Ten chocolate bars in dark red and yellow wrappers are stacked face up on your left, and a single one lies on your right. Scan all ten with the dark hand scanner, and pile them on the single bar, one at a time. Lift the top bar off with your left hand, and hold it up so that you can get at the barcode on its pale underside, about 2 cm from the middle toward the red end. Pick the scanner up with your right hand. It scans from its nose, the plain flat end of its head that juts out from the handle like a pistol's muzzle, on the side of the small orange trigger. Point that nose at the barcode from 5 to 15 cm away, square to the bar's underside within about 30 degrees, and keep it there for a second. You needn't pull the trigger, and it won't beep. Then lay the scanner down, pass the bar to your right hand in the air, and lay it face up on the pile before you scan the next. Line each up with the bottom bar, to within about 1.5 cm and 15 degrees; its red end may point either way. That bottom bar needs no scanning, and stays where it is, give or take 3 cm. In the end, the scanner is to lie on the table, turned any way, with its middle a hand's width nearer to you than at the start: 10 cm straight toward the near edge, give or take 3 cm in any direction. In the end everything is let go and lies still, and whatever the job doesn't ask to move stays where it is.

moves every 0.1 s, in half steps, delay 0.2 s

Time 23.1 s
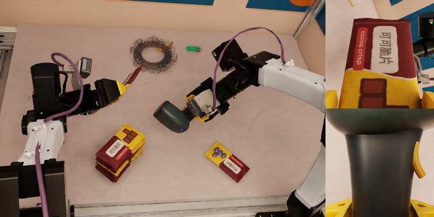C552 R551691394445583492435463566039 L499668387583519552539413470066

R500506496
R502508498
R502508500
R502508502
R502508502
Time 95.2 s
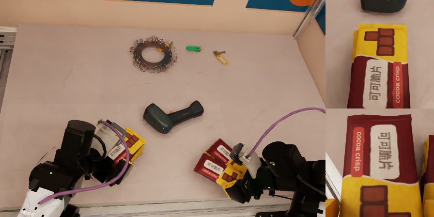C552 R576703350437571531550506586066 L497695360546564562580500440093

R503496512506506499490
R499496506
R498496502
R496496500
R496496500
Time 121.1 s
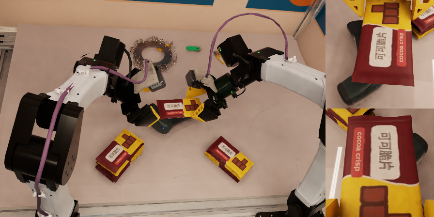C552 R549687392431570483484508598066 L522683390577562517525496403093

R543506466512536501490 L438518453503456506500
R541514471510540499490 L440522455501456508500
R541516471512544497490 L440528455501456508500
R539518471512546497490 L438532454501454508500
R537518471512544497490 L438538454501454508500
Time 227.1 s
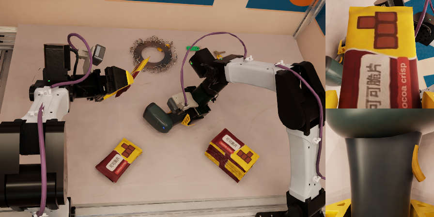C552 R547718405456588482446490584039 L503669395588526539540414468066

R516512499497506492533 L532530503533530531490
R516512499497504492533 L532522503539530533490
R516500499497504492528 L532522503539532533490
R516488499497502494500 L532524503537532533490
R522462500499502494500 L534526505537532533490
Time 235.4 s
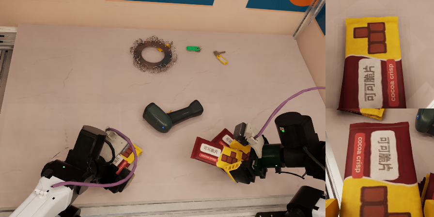C552 R571685354426563523532504594066 L499709359541574553581497441093

R522510520500536496490 L493500509506494501500
R520508520502534496490 L495498510506496501500
R518504520504532498490 L497498506
R516502519506532499490
R516500521506532501490
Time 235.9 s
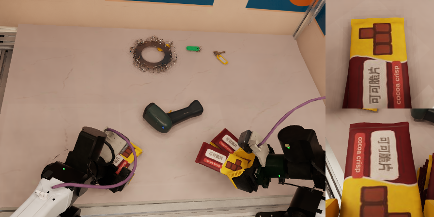C552 R574688351429564529542505591066 L498710360540573556582499443093

R514498527506528501490
R511494531506526501490
R509490533508522501490
R505490531508520501490
R506488529508518501490
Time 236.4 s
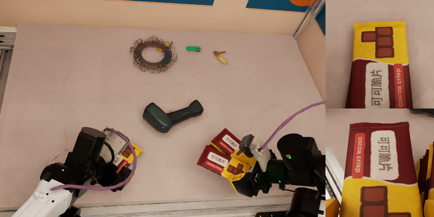C552 R575689349432565532547505588066 L498709361540572557582500443093

R504488528508518503490
R502488524508514503490
R500488520506510503490
R497488514506506503490
R495490510504504502490
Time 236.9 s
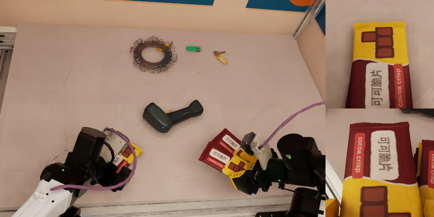C552 R576689351434565537552503585066 L498709361540572557582500443093

R494490505
R494490503
R494490501
R496492500
R496492498
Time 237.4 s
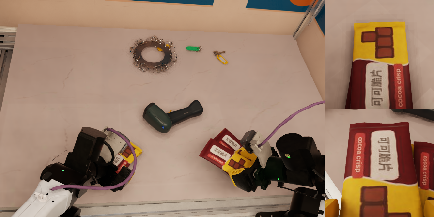C552 R576689353436565541555502584066 L498709361540572557582500443093

R496494498
R498494498
R498494498
R498494498
hold
hold
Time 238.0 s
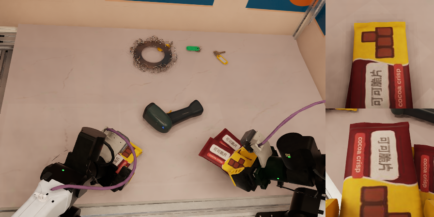C552 R576688353435564541554502584066 L498709361540572557582500443093

hold
hold
R506484504495504494490 L500504500
R511466509489508485490 L500508500
R521444516486510481490 L500510500
R531440519482510476490 L500510502
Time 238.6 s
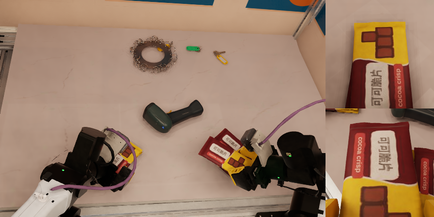C552 R575685353435564541554502584066 L498709360540572557582500443093

R537458509480508476490 L502506504
R542466504478502474490 L503506506502498498500
R546472502476498472490 L503504508
R548474502476498472490 L503504508
R546516502482496480490 L503504508
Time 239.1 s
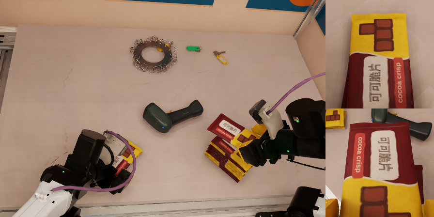C552 R578668361444570544564502577066 L497712359539573556582499443093

R548562502485494487490 L503504508
R541578493487494491490 L503502508
R525588486492490499490 L505502508
R505586484503488510490 L505502508
R499584488507490515490 L503504508
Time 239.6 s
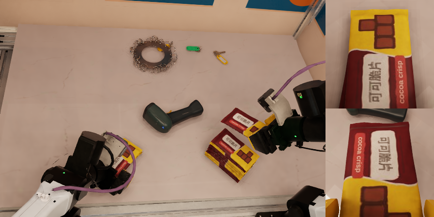C552 R587671367455578543570501572066 L497713360539573556583499444093

R494584496512496519490 L505504506
R490580501518498524490 L505504506504498498500
R490560503514498519490 L505502508
R490546503514500521490 L505504508
R485534507518502526490 L505504508
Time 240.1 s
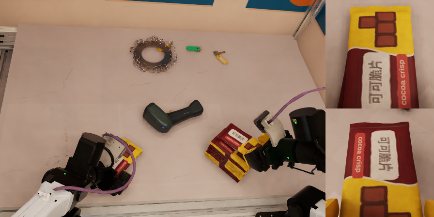C552 R589688365450573547569501572066 L497715360538573556583499444093

R490542503512500519490 L505506506
R492538499505500512490 L505506506
R490516501501498510490 L507502509
R492514499499498508490 L507498509
R494516496497496506490 L507494509
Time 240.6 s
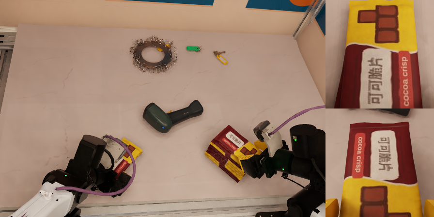C552 R588694366444563554570501571066 L497717359538573556584499445093

R497518494496496504490 L505492506
R497520494496496504490 L505494506
R497520492496496504490 L505494506
R497516492 L506494504
R496506496 L504498504502500500495
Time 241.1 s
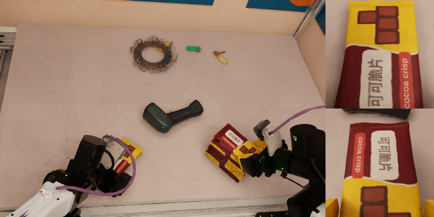C552 R588695367443562555570502571066 L497717360538573557584499445093

L502500502500500500495
hold
hold
hold
hold
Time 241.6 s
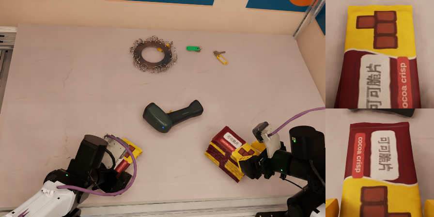C552 R587696366441561553569504572066 L498717360539572558583500445089

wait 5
L500498500500500500491
L500498500500500500491
L500498500500500500495
hold
hold
hold
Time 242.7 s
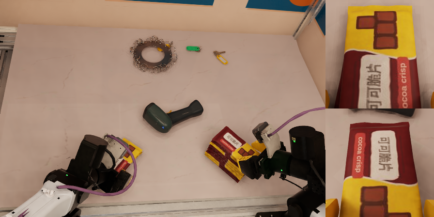C552 R587696366441561553569504572066 L498717361539572558583500445080

R502502500500500498528 L500500500500500500460
R502502500500500498528 L500500500500500500460
R502502500500500498524 L500500500500500500460
L500500500500500500460
L500500500500500500460
hold
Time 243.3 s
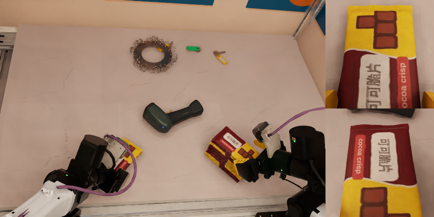C552 R587696366441561553569504572092 L498717361539572558583500445066

R502492498
R502482498
R498464504 L500484502
R493446507 L499468506
R480448520500492496500 L501448516495500492490
R471462532501482492500 L504430526492500481490
R463478539501470486500 L507424533487502469490
R450472546505458486500 L518426530481508460490
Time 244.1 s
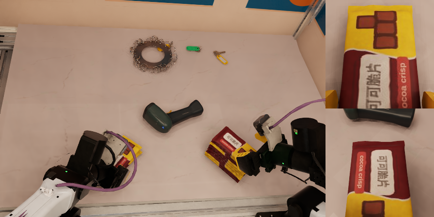C552 R586690368442562552568503573092 L497712362538572558585498447066

R442462547511448491478 L524436524478512456490
R438458549515444493478 L528434524478514452490
R438462547514442495489 L532428527480514450490
R438470543513442493500 L530424529480514448490
R438470543513442493500 L531422533483512446490
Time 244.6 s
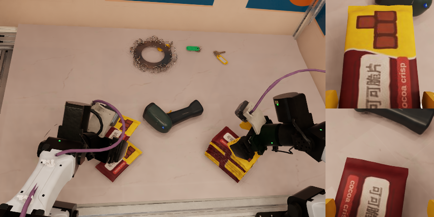C552 R579692377442573536551499586071 L496700372550569553584474453066

R440476541511442491500 L529424533481510444490
R443484537509442491500 L529426531479510444490
R447492532503442488500 L527424532479510442490
R450500522499444486500 L525422536479510442490
R452504516495444484500 L523422536479508442490
